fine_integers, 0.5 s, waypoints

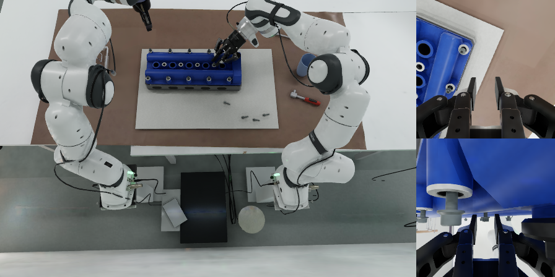R 513 -55 115, -51 69 -50, -80 -59 0, 27. L 637 255 206, 0 1 -100, 93 38 0, 27. Camera -181 -22 1149, 29 0 -96, 0 -100 0
51278,-5500,11482,-21364,10825,12297,2702,63686,25531,20592,-17478,-26010,-142,2695

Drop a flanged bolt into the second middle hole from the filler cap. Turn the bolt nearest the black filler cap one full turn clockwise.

49997,-6904,15460,-23293,7639,12546,3343,63693,25546,20599,-17463,-26025,-168,2747
